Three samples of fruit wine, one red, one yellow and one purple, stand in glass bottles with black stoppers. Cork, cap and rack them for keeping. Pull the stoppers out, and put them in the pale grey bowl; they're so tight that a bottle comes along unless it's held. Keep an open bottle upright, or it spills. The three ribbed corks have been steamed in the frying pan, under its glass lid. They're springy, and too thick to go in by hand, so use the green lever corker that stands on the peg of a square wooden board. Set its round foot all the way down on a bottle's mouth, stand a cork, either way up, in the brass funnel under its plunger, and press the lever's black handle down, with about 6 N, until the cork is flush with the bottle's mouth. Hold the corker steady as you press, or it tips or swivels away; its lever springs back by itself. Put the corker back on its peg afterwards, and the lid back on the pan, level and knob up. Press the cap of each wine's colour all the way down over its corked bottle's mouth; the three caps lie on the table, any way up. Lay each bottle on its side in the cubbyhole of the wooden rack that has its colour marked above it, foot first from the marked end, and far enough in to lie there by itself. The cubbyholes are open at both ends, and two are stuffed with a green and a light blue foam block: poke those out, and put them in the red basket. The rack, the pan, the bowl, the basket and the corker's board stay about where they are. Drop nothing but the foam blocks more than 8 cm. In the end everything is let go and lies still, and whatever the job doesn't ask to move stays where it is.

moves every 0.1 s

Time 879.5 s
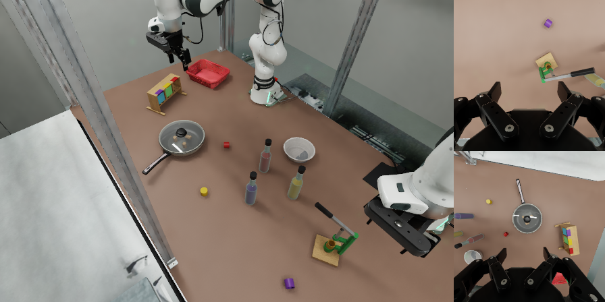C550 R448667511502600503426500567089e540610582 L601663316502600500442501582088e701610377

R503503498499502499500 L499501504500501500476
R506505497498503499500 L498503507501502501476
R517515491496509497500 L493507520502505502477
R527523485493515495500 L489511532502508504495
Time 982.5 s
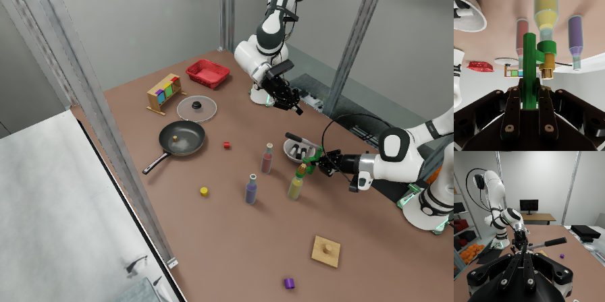C550 R570663432562530428425499434000e565608587 L589714418427547549445501416021e722608387

R501472432491507490500
R500487427493506491500
R497500433494505493500
R494507441494504494500
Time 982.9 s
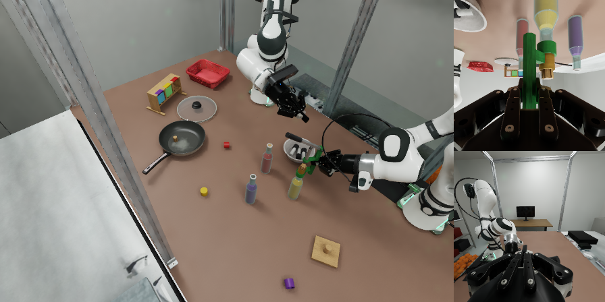C550 R571659415562522425423500437000e555610576 L589714418427547549445501416021e722608387

R488512455495504496500
R484514466496504497500
R479518477497504498500
R477521484497503499500 L501502500
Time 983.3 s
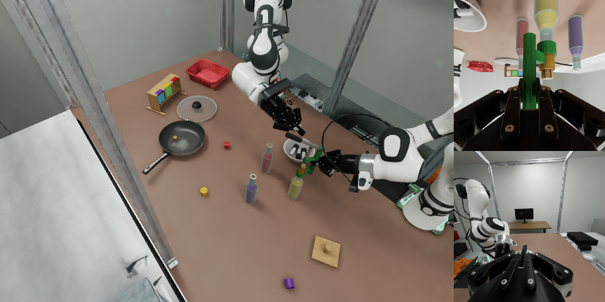C550 R567665406562519424422502437000e546614566 L589714418427547549445501416021e722608387

R474528488498503500500 L501503500
R473534490498503500500 L501504500
R474540492498502500500 L501505500
R476544493 L501506500
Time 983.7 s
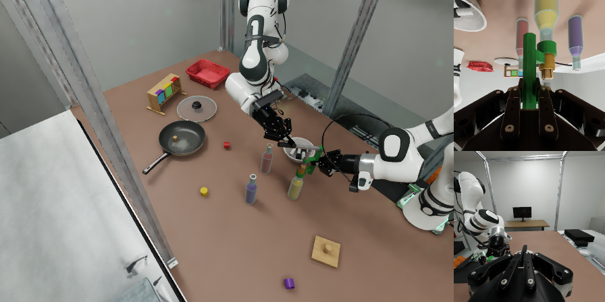C550 R559676404561519423421501438000e540617561 L589714418426547548446502416021e722608387

R480546494 L501507500
R484547494497502499500 L501507500
R489547495498502499500 L501507500
R491549497498503500500 L501507500
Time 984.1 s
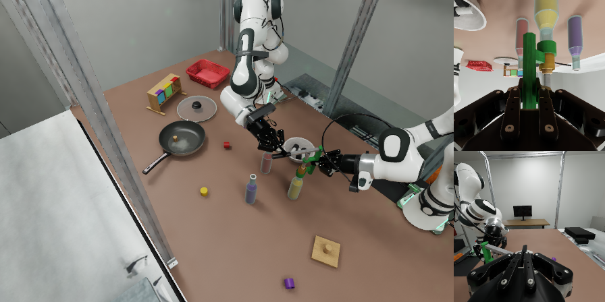C550 R556690403562518424422501437000e534622556 L589713418426547548446502416021e722608387

R495550498499503500500 L501507500
R498551500499503500500 L501508500
R503549501499503500500 L501508500
R507547502499503500500 L501507500
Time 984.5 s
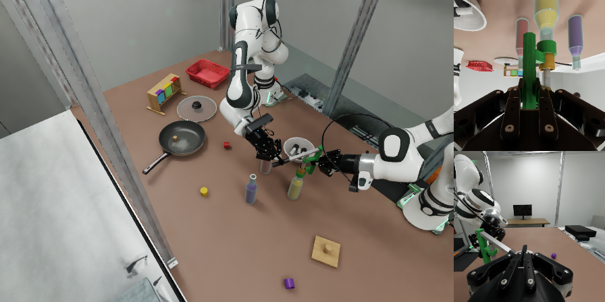C550 R556702403562517423422501437000e530626551 L589713418426547548446502416021e722608387

R511545503500503501500 L501507499
R514544505500503501500 L501507499
R516543506501503501500 L501508499
R518543508501503502500 L501507499
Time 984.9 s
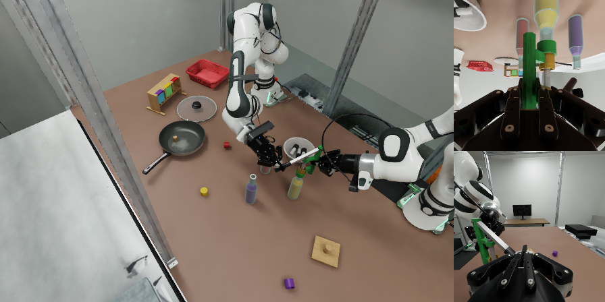C550 R558711403561515423422501438000e527630547 L589713418426547548446501416021e722608387

R519542509502502502500 L501508499
R520541511502502502500 L501508499
R520539512503501502500 L501508499
R518535512503501503500 L501508498
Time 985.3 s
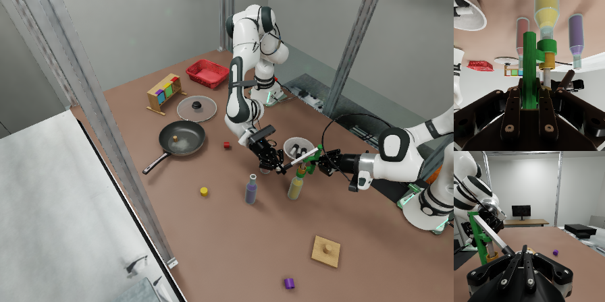C550 R560715402560513421421501439000e526632546 L589713419426547549446501416021e722608387

R518533513503500503500 L502508498
R518532513503500503500 L502508498
R518532513504500503500e510501494 L502508498
R518532513504500503500e510500494 L502508498
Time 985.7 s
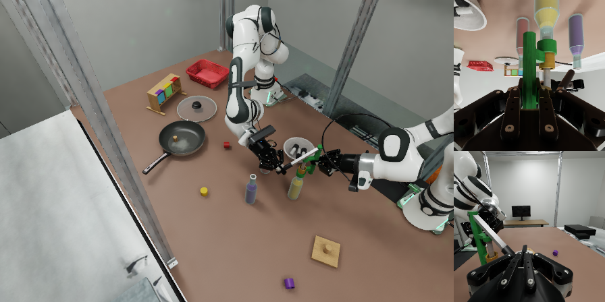C550 R560715402560513421421501439000e526633545 L589713419426547549446501416021e722608387

R518532513504500503500 L502508498
R518532514504500504500 L502508498
R518532515504500504500 L502508498
R518531515504500504500 L502508498
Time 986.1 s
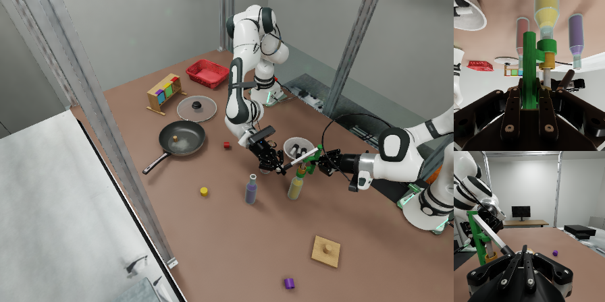C550 R559715402560512421420501439000e527633545 L589713419426547549446501416021e722608387

R518531515505500504500 L502508498
R516528515505500504500 L502508498
R514524514505500504500 L502507498
R508515513505500504500 L502505498
R503506511505500504500 L502504498
R496489509505500504500 L502503498
R490472508505500504500 L502502498
R487450506504500503500 L502502498
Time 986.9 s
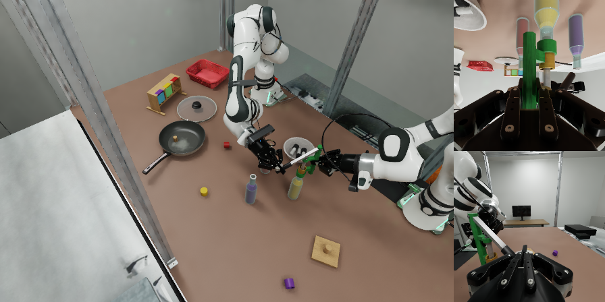C550 R558712402561514422421501439000e528631546 L589713419426547549446501416021e722608387

R487432505503501503500 L502502498
R495420507503501503500 L502502498
R502415509503501503500 L502502498
R516417512503502503500 L502502498
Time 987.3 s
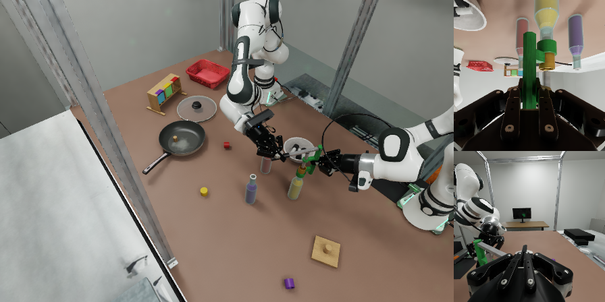C550 R556689401562514423422501438000e534623553 L589713419426547548446501416021e722608387

R525420514503502503500 L502502498
R530429520503502503500 L502502498
R531436526503502503500 L502502498
R517449535504503503500 L502500498
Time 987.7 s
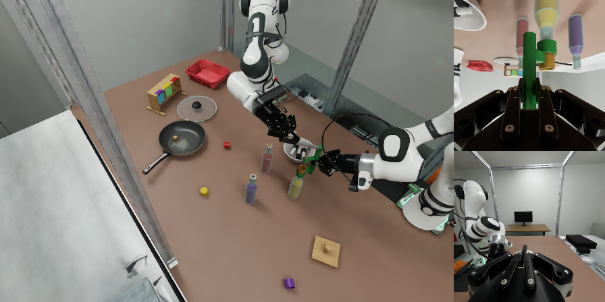C550 R564665403562514423422500437000e543616563 L589713419426547548446501416021e722608387

R503461544506503503500 L502498499
R482481550511505502540 L502492499
R467495554515506501540 L502487499
R454515555523509499540 L502479499
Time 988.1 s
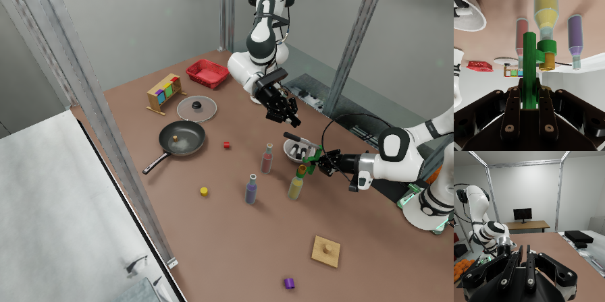C550 R560658413560522423420506440020e551611573 L589713418426548548446501416021e722608387

R449530554530512497540 L502472499
R444543554536517496530 L502463500
R443549555540521495518 L502454502
R439552556540526496506 L503445503502501503490
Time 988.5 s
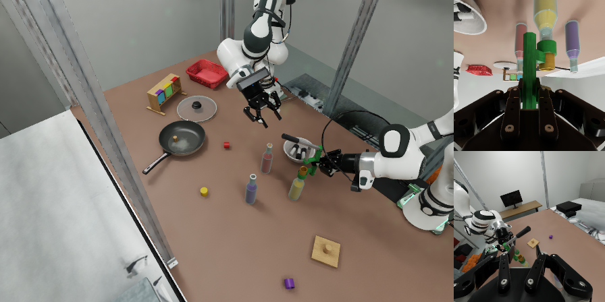C550 R542671425550549428414528458057e554609578 L589712417429552547446502416021e724608387

R437553556540530498500 L503436505502501505490
R435553555537534500500 L508434499503502506490
R435552555535537502500 L514436494503502506490
R435552554532539504500 L509443487504503506490
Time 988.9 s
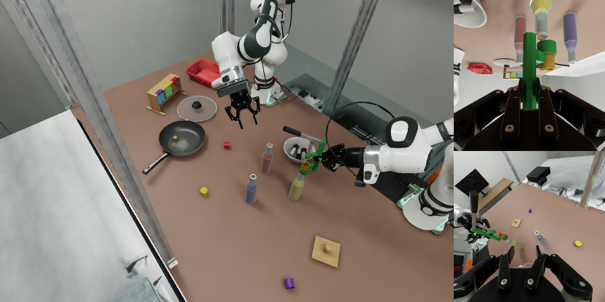C550 R522688439530576442407537501057e555609580 L589702415429553546446501416021e731609385

R436551553530541505500 L503449482504504505490
R438550552526541507500 L478455485505505505490
R440548550523541509500 L455459489505506504490
R443546546519540510500 L429466496505506504490
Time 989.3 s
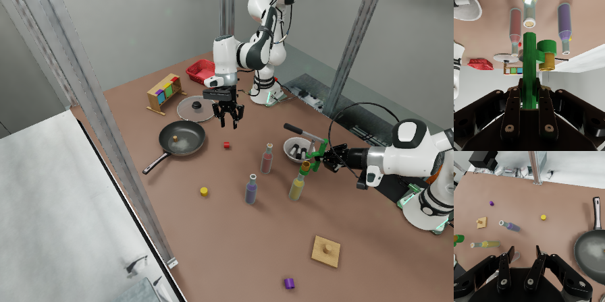C550 R502704454503592461415523548057e554609580 L585695409429550549443501418021e731609384

R447545541516538511500 L409475500503506502490
R451543536512535511500 L400488504502506501490
R454541533509533511500 L397496505502506501490
R457539530506531512500 L405500506502505501490
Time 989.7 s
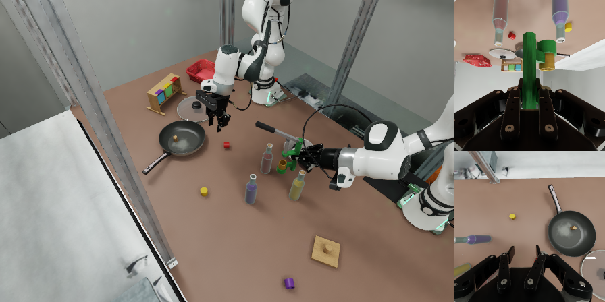C550 R485717466479596480437503578057e549610577 L561695410431550553440503420021e708608386

R459537529505530512500 L415498506501505502490
R460536528504529513500 L432494505501504503490
R461537528503529514500 L446490505501504503490
R457539532502530516500 L463488504501504504490
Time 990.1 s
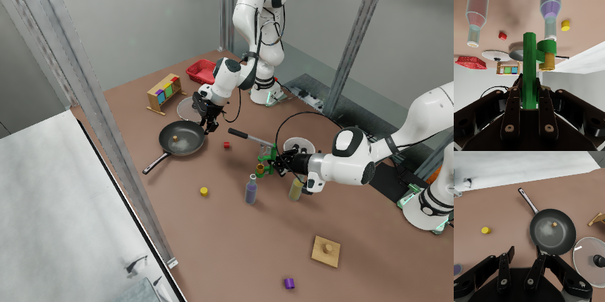C550 R472728475460591494464491593057e540612574 L543703410433551554439503421021e687613388

R453540533502531518500 L475487504502504504490
R450542534500532521500 L485487503502503504490
R449543532499533523500 L491487503502503505490
R450544530498531525500 L493486503502503505490
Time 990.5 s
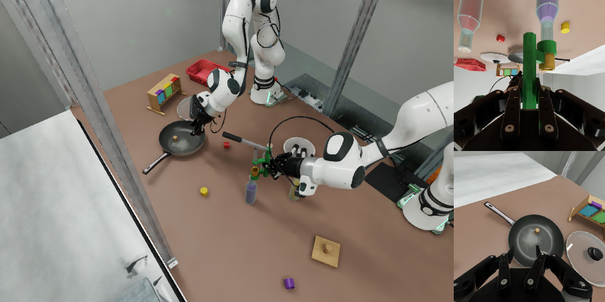C550 R455741487441580511500486599057e529618569 L539708411434551555438504422021e682616388

R452543529497529525500 L494488503502502505490
R457539525496525524500e473532462 L495489503502502504490
R461535522495521522500e478532464 L495490503502502503490
R468530517496516519500 L496490504502502503490
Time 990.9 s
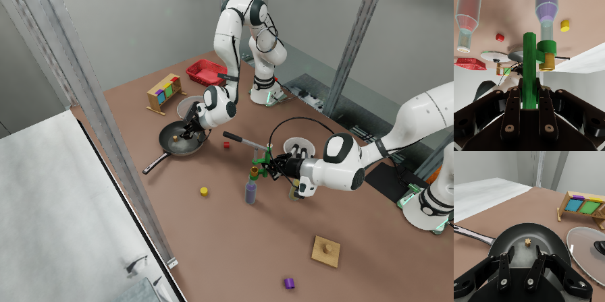C550 R441754496428564525528494596057e519627559 L539708410433550555438503422021e681616388

R473526514497512515500 L496490503501502502490
R479524509498507510500 L496490504501501502490
R482524507499504506500 L496490504
R486522506500502503500 L496490504
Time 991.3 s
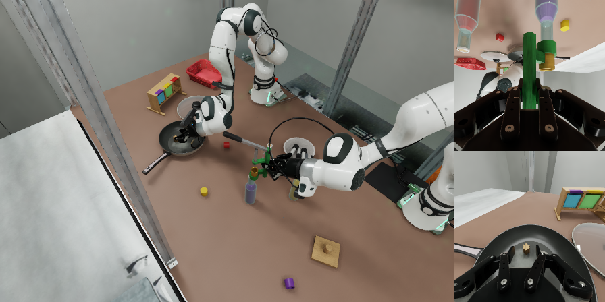C550 R434762499424557530536500593057e514634553 L539708410433549555438503422021e681616388

R489520505 L496490504
R493517503 L496490503
R495514502 L497490502
R497511502 L498489502
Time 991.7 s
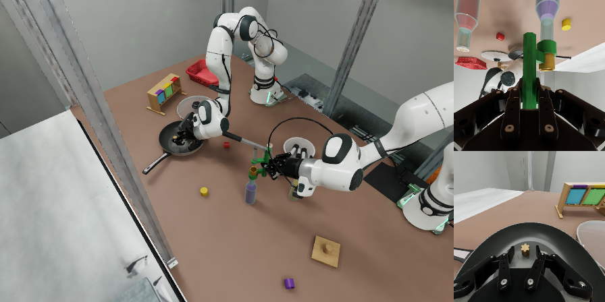C550 R430768501423556531537500593057e510639551 L538708411433549556437503422021e681616388

R497509501 L499490501
R499506501 L500491500
R500504500 L501493500
R502502500 L502495500
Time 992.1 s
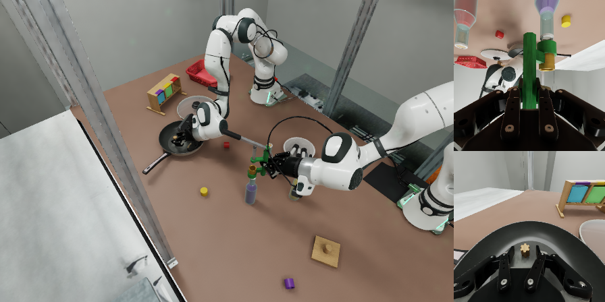C550 R429771501423556531537499593057e509641550 L537706411433548556437502423021e681616388

R503500500 L503496500
R503499500 L503497500
R504499500 L503497500
R504499500 L503497500
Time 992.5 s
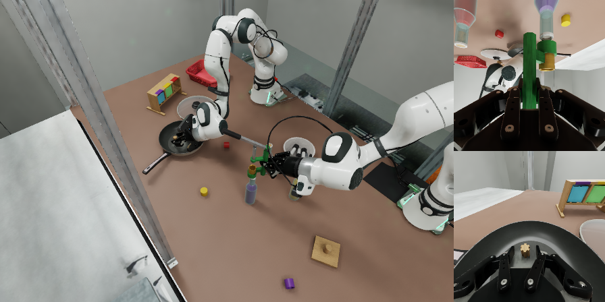C550 R429771501423556531537500593057e509641550 L537705411433548556437502423021e681616388

R504499500 L503498500
R504499500 L503500500
R503499501 L504501500
R503499502 L503502500
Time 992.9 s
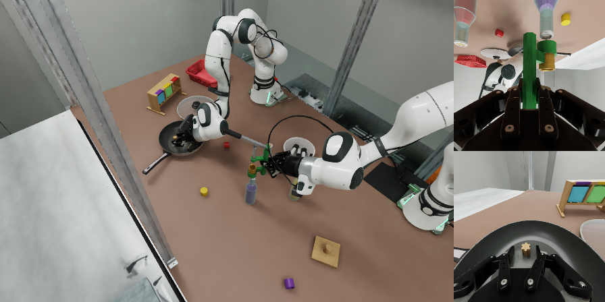C550 R429771501423556531537500593057e509641550 L537705411433548556437502423021e681616388

R502499502 L503502500
R502499503
R502498503
R502498502
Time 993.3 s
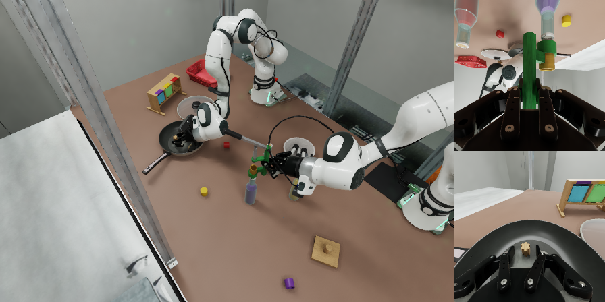C550 R429771501423556531537500593057e510641550 L538705411433548556437502423021e682616388

R502497502
R501497501
R501497501
R501498501
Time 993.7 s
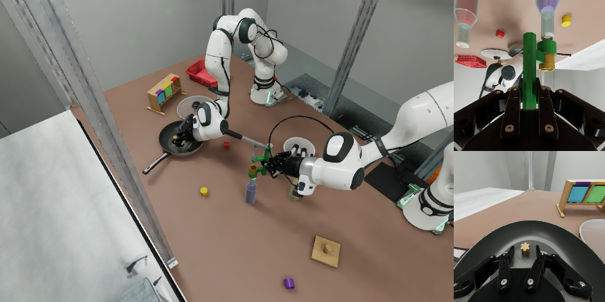C550 R429771501423556530536500593057e510641550 L538705411433548556437502422021e682616388

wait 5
R500502501
R500504501 L500502499
R500504501 L500504498
R500503501 L500506498
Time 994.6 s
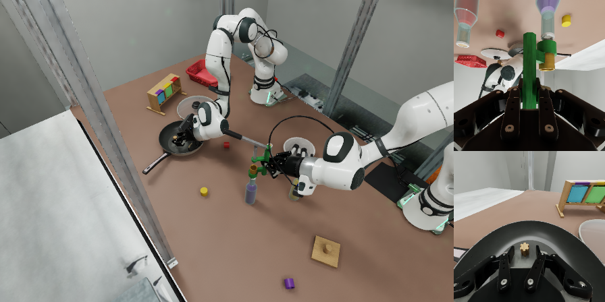C550 R430771501423556530536500593057e510640550 L538705411433548556437503422021e682616388

R500503500 L500507497
R499503500 L500507497
R499503500 L499506497
R499503500 L499505497
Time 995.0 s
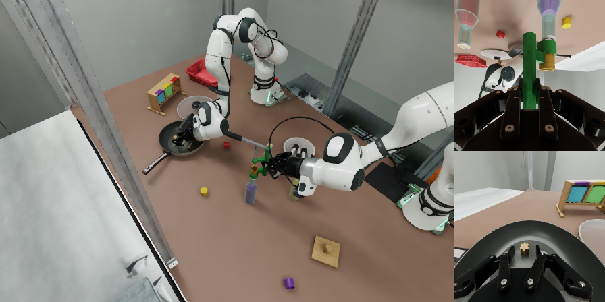C550 R430771501423556530536500593057e510640550 L538706411433548556437504422021e682616388

R499503500500501499460 L498504497
R500503500500501499460 L498504497
R500503500500501499460 L498504497
R500503500500501499461 L498504498
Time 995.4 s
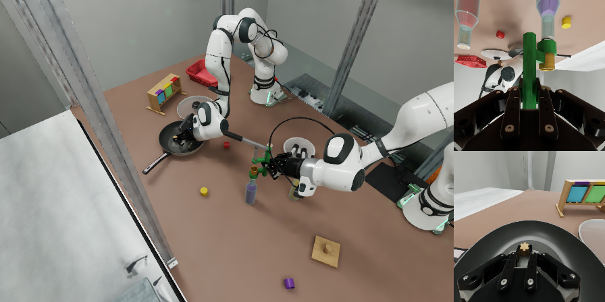C550 R430771502423556531537500593020e510640550 L538706411433548556437503422021e682616388

R500502499500500500476 L498503499
R499502499500500500484 L498503499
R499502499500500500484 L498502500
R499502499500500500484 L498501500
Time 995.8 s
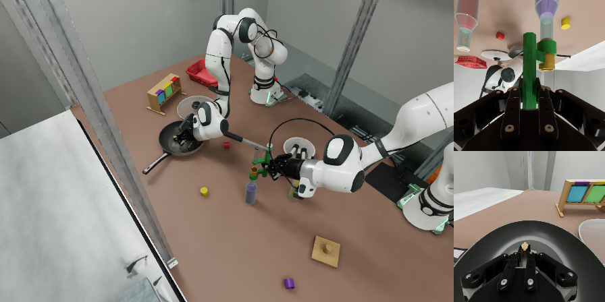C550 R430771502423556531537500593016e510640550 L539707410433548556437502423021e681616388

R499502499 L498500501
R499502499 L497499501
R499502499 L497499501
R499502499 L497499501
R499502499 L498499501
L498499501
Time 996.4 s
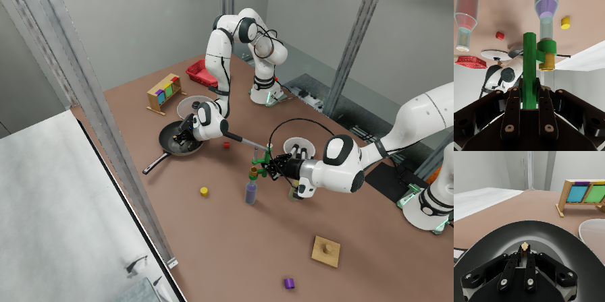C550 R429771502423556531537500593016e510640550 L538707410433548556437502423021e681616388

hold
hold
hold
hold
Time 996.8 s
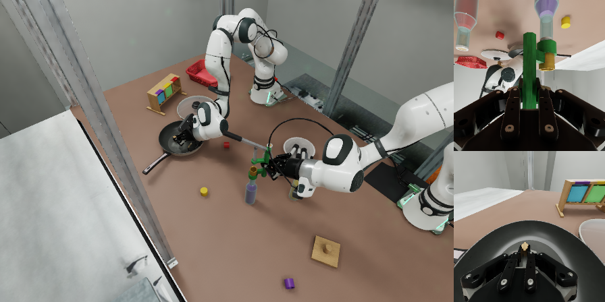C550 R429771501423556531537500593016e510640550 L538707411433548556437502423021e681616388

R501498500
R501495500
R501486500 L500501499
R501477500
R501466499501499499490 L500503499
R502455499502498498490 L500504500
R506448497503494494490 L500507500
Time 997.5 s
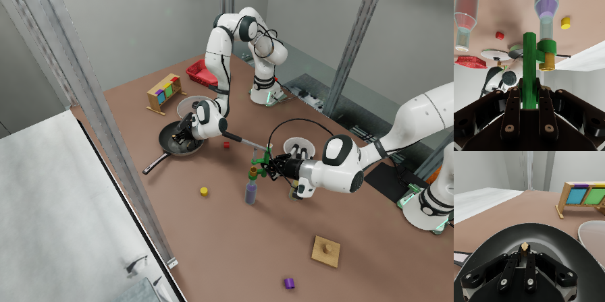C550 R429767500424558531538499593016e511638552 L538708410433548556437503422021e680616388

R510446495505491490490 L500509500
R519446490507484483490 L500512500
R527447486509478478490 L500514500
R536446479510472475490 L500513500
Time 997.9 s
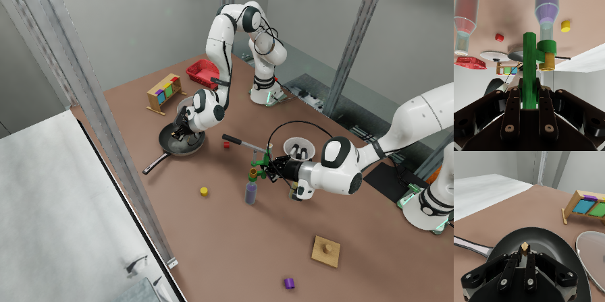C550 R432756493433570524523489597016e514631558 L538711410433548556437503422021e679617388

R542445474510467474490 L500512500
R548447468508463474490 L500509500
R551449465507461475490 L500506500
R553452462505459477490 L500504500
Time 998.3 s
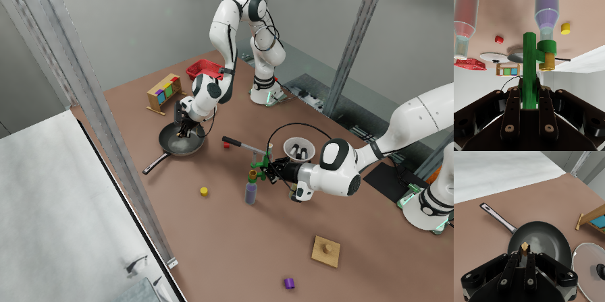C550 R444743480451587508483482597016e520623566 L538713410432548556437503422021e678618388

R554455461504457479490 L501504500
R556457457501455481490 L501504500
R557459454498454482490 L501504500
R558459449494451484490 L501504500
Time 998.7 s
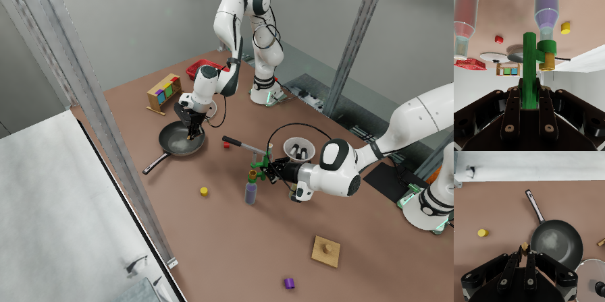C550 R460731464474596488440493580016e523619570 L538713410432548556437503422021e678618388

R558459446491449485490 L501503500
R560461442487447488490 L501503500
R562464438484446489490e484507503 L501503500
R564469433478446491490e471516501 L501503500
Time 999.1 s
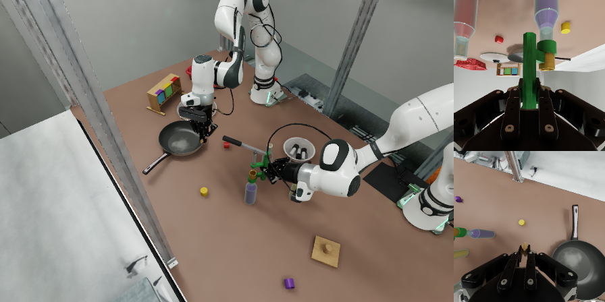C550 R477719447499595468409512539016e520620573 L538713410432548556437502422021e678618388

R565473430474445492490 L501503500
R564478432470447495490 L501503500
R563482433466449495490 L501503500
R557487440465454497490 L501503500
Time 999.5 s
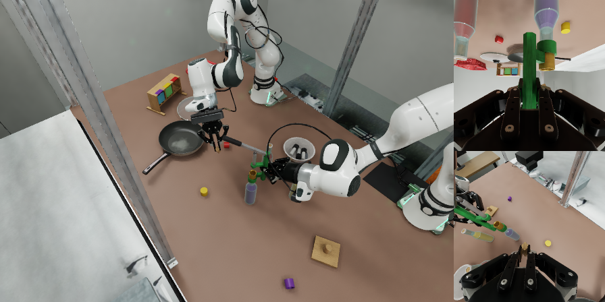C550 R494711427525582448403519483016e508629573 L538713410432548556437502422021e678618388

R552492446464459497490 L501503500
R545498457467466499490 L501503500
R540502466470472500490 L501503500
R537505476477479502490 L501503500
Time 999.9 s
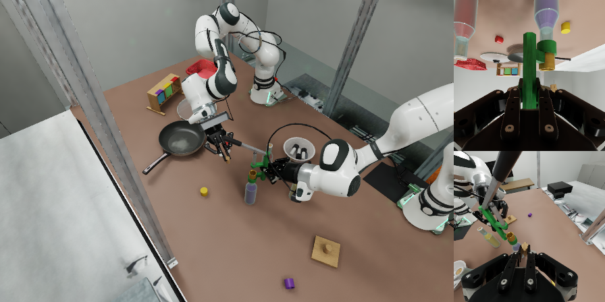C550 R503711415545562436414510450016e492646571 L538713410432548556437502422021e678618388

R536506482483484503490 L501503500
R539506487490489504490 L501503500
R542506489494492504490 L501503500
R544506490497493505490 L501503500
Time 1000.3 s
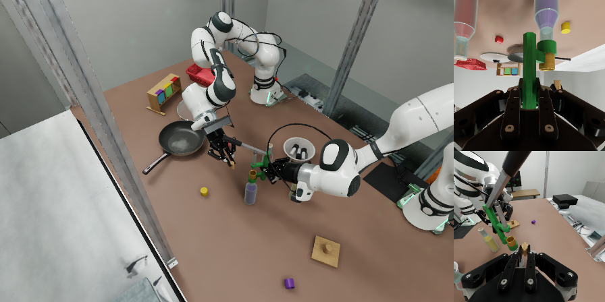C550 R508714411550554432418505443016e487656570 L538713410432548556437502422021e678618388

R546507492499494505490 L501503500
R541507495499494506490 L501503500
R535509498500495506490 L501503500
R528509502501495505490 L501503500
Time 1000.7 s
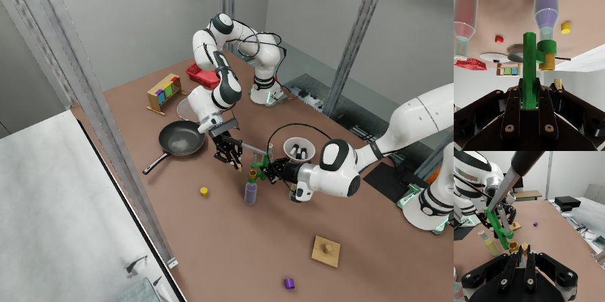C550 R515714408551553432419504442016e488656567 L538713410432548556437502422021e678618388

R523508504501496505490 L501503500
R521507505501496505490 L501503500
R521506504501496505490 L501503500
R521506505501496505490 L501503500
R521506505501496505490 L501503500
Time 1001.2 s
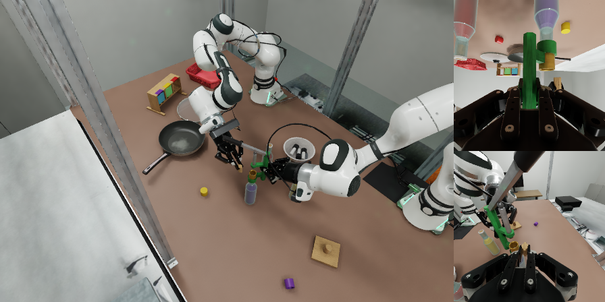C550 R516715408551553433419503441016e488656567 L538713410432548556437502422021e678618388

R519505504501496504490 L501503500
R514503503501498503490 L501503500
R506500502 L501503500
R500499501 L501503500
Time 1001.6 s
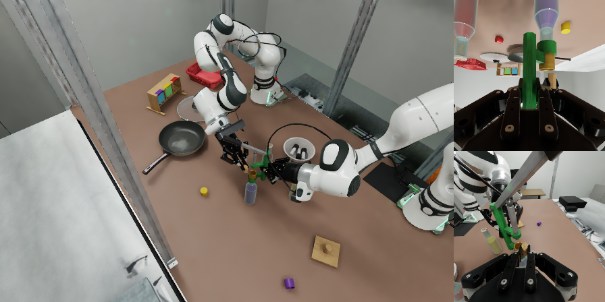C550 R521716408552554434421501439016e488656566 L538713410432548556437502422021e678618388

R497498502 L501503500
R496499502 L501503500
R497500502 L501503500
R497501502 L501503500
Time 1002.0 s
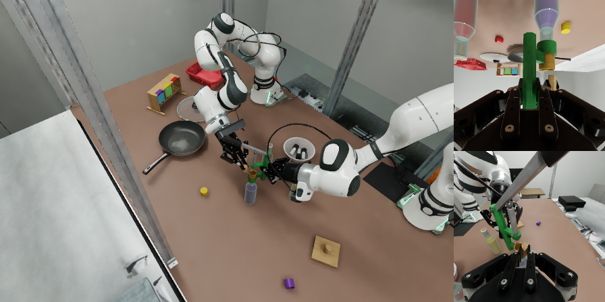C550 R520715408551555434420501439016e489655566 L538713410432548556437502422021e678618388

R498502502 L501503500
R499502502 L501503500
R500502501 L501503500
R500501501 L501503500
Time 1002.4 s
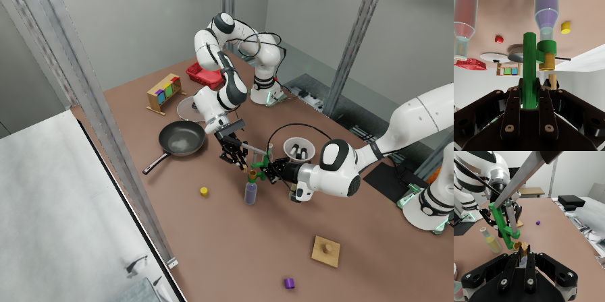C550 R520716409550556434420501440016e489655566 L538713410432548556437502422021e678618388

L501503500
L501503500
L501503500
L501503500
L501503500
L501503500
L501503500
R503499500 L501503500
R504498500 L501503500
R506498499 L501503500
R506497499500499500490 L501503500
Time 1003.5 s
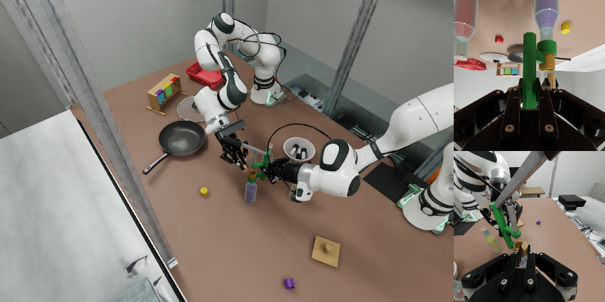C550 R520716409551556434420501439016e489655566 L538713410432548556437502422021e678618388

R505497498 L501503500
R504497498 L501503500
R503497498 L501503500
R503498498 L501503500
R504498498 L501503500
R505498498500499500490 L501503500
R508499497 L501503500
